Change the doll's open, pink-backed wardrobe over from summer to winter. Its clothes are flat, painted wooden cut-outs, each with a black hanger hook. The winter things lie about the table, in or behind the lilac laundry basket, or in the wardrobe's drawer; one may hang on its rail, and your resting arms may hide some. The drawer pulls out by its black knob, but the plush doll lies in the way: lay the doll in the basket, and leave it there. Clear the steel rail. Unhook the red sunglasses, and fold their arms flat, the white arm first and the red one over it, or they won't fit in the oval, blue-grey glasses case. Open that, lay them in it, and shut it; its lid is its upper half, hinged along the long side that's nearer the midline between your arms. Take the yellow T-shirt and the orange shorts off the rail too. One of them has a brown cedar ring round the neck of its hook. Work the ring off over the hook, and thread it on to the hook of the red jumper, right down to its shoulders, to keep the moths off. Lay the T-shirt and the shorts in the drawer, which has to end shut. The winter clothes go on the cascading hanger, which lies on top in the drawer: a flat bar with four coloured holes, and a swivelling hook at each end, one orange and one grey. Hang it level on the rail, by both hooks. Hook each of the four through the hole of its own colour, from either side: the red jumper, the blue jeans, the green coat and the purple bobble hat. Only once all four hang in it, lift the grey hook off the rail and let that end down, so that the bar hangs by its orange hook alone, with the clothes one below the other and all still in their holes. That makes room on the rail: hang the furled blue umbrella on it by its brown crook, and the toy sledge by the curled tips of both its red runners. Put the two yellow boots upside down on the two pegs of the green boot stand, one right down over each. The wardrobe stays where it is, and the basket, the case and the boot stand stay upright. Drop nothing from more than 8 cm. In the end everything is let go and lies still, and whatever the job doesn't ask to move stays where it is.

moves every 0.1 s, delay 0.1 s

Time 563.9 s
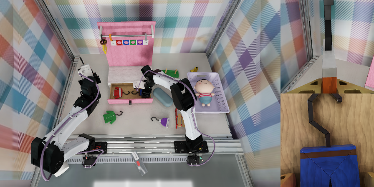C560 R500733385467594507502494600055 L422658379458508591591501542009

R501503501500501500460
R501503501500501500460
R501503501500501500460
R501503501
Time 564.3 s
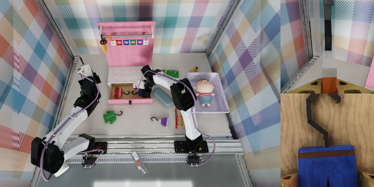C560 R500733385467594507502494600055 L422658379458508591591501542009

R501502501
R501502501
R501502501
R501502501
R500502501
R500502500
R500502500
R500502500
R500502501
R501502501
R501502501
R500502500
R500502500
R500502500
R501502501
R500502501
R500502500
R500502500
R500502501
R501502501
R500502501
R500502500
R500502500
R500502501
R501488501
R501474501
R500451500
R500430500
R496423498501501507490
R491422498503503515490
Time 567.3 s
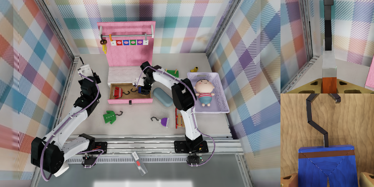C560 R498721388465593508503492600055 L422658379458508591591501542009

R486431495503504521490
R482437495503504525490
R481443498503505528490
R479448502505505530490
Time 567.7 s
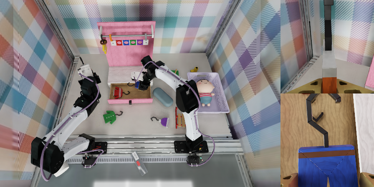C560 R494710387452587511506491599055 L422658379458508591591501542009

R476448506506505532490
R474444508508505533490
R472438510510505534490
R472434510511505535490
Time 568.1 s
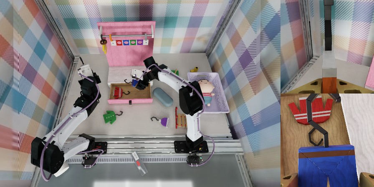C560 R488705387434574514514494599055 L422658379458508591591501542009

R473432511512505535490
R473430510512505535490
R472429509513504535490
R473427508513504536490
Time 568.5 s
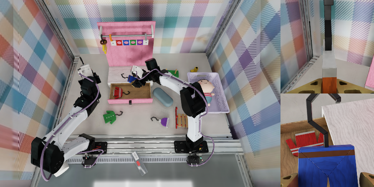C560 R481698392418551524525495597055 L422658379458508591591501542009

R473425506514504536490
R472423503515503536490
R473424502515503536490
R475428503514504535490
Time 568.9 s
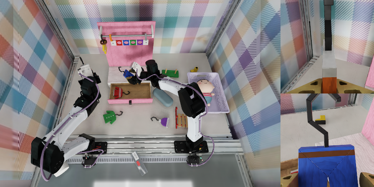C560 R474688394409528532532496595055 L422658379458508591591501542009

R477438504512504534490
R479447505510506533490
R483450508509507533490
R486444510510508534490
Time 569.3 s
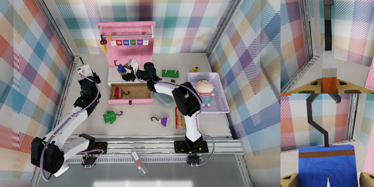C560 R464678395406497535535499594055 L422658379458508591591501542009

R496442514510509528490
R506442516511509523490
R512447515510508517490
R513455515509507514490
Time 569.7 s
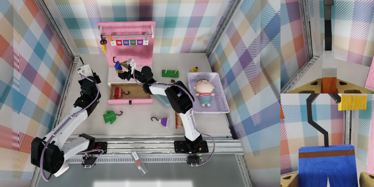C560 R461671399410480539540502592055 L422658379458508591591501542009

R511465514507506511490
R512471515506506509490
R513473515505507509490
R514471515506507509490
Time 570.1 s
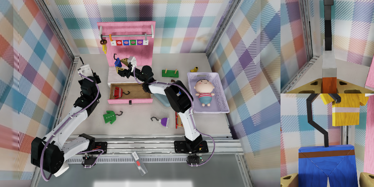C560 R462669401412476540541502591055 L422658379458508591591501542009

R513470513506506508490
R511471511506505508490
R510472508506505507490
R509473507505505507490
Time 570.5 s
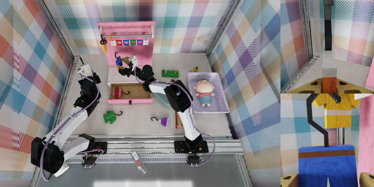C560 R463669403413474542543502590055 L422658379458508591591501542009

R509474506505504506490
R509474506505504506490
R509474505505504506490
R509474505505504506490
R509474505505504506490
R509474506505504506490
R509474505505504506490
R508476505505504506490
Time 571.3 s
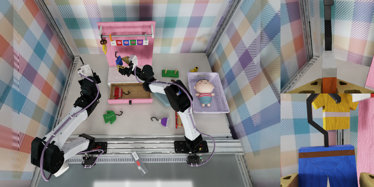C560 R464667404414473542544502590055 L422658379458508591591501542009

R507478504504503505490
R506479503504503505490
R506480503504503505490
R506480503504503505490
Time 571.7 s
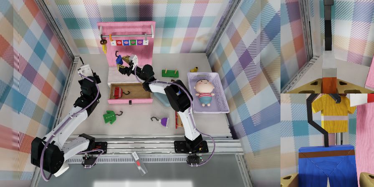C560 R464667404414472543544501590055 L422658379458508591591501542009

R506481503503503505490
R506481503503503504490
R506481503503503504490
R506482503503502504490
R506482503503502504490
R505482503503502504490
R506482503503502504490
R505482503504502504490
R505482503504502504490
R506482503504503504490
R506483503503502504490
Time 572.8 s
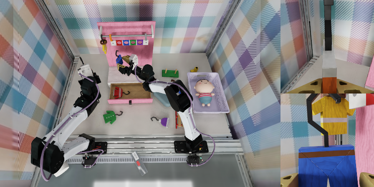C560 R464666404414471543544502590055 L422658379458508591591501542009

R506483503503502504490
R506483503503502504490
R505483502503502504490
R505483503503503504490
R505484502503502503490
R505485502503502503490
R504486502503502503490
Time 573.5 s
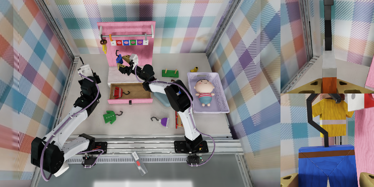C560 R464665404415470543545502589055 L422658379458508591591501542009

R504486502503502503490
R504486501503502503490
R504486501503502503490
R504486501503502503490
R504487502503502503490
R504487502503502503490
R504488501502502502490
R503489501
R503490501
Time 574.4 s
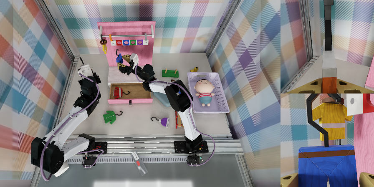C560 R465664404415469544545501589055 L422658379458508591591501542009

R503491501
R503491501
R503490501
R503491501
R503490501
R503490501
R503491501
R503490501
R503490501
R503491501
R503490501
R503490501
R503491501
R503491501
R504486501503502502490
R505481501503502503490
R505481501503502503490
R505482501503502503490
R504483500503502503490
R504483500503502503490
R504486500503501502490
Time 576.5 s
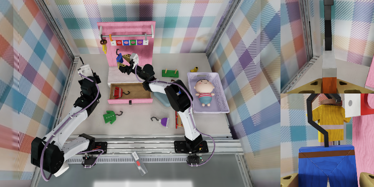C560 R465664405416469544546501589055 L422658379458508591591501542009

R503490500502501501490
R502493499
R502493499501500501490
R502493499
R502493499
R502493499
R502493499
R502493499
R502493499
R501493499
R501493499
R501494499
R501494499
R501494499
R501494499
R500493498
R500494498
R500494498
R501494499
R500494498
R500494498
R500494498
R500494498
R500494498
R500494499
R500494499
R500494499
R500494499
R505495504501501501490
R509495510501502501490
R513497514501503501490
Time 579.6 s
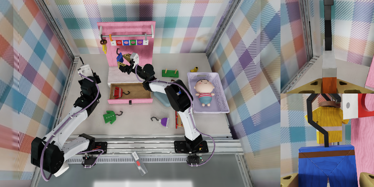C560 R466663405416468544547501589055 L422658379458508591591501542009

R514499515501504500490
R511503513500503500490
R505505508
R503505507
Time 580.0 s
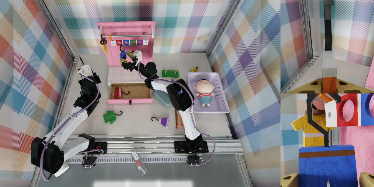C560 R470660410419466547550500587055 L422658379458508591591501542009

R503507507499501499490
R504508509
R505510510498502499490
R505511511
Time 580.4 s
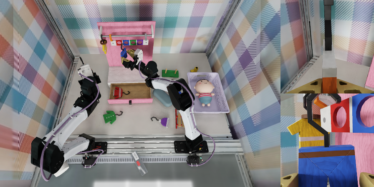C560 R472659411419465548551500586055 L422658379458508591591501542009

R503513509
R501514507
R498516505497500498490
R497516504497500498490
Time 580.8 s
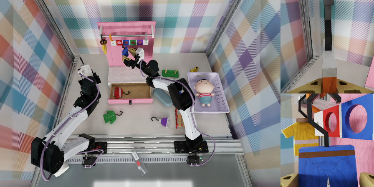C560 R473658413420464549552499585055 L422658379458508591591501542009

R497516504497500498490
R497516504497500498490
R497516504497500498490
R497516504497500498490
R497516504497500498490
R497516504497500498490
R497515503498500498490
R498512503
R499506501
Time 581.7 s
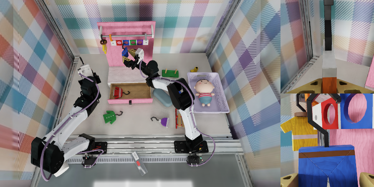C560 R473661413420466549552500585055 L422658379458508591591501542009

R499502500
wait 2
R503502507500501500490
R507503513500502500490
R509504516
